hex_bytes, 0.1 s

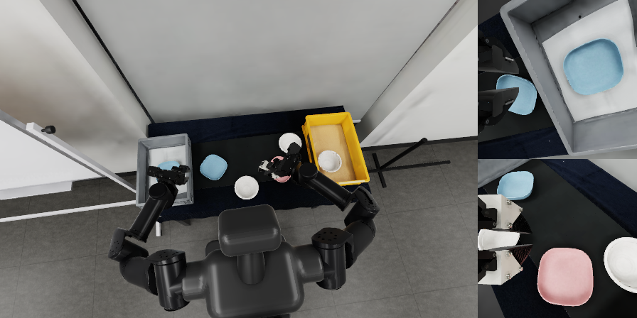R 111 1375 439, -31 93 20, 78 37 -51, 25. L -292 1314 405, 16 93 32, 20 -35 91, 25. Camera 1477, -2 94 35, 100 2 0

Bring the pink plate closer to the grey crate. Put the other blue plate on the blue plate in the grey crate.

85C8977C87FF803809B1679481A8378067F3851B07
